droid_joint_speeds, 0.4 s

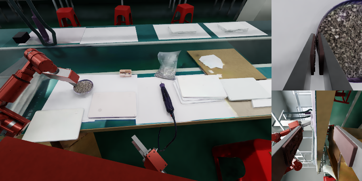R joints 77 -108 -104 -62 115 42 -57, 332 60 -5, 64 77 0, 0 0 -100, 46. L joints -117 -61 111 -105 -30 97 -23, 573 486 49, 39 -1 -92, -5 -100 -1, 3. Torso joints 588. Base. Head 11 49. Camera 109 11 612, 65 13 -75, 20 -98 0

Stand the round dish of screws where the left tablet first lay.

[0.00, 0.00, 0.00, 0.00, 0.00, 0.00, 0.00, 0.51, 0.35, 0.34, -0.54, -0.10, -0.29, -0.09, 0.37, 1.00, 0.000, 0.000, 0.000, 0.003, 0.00, 0.00]
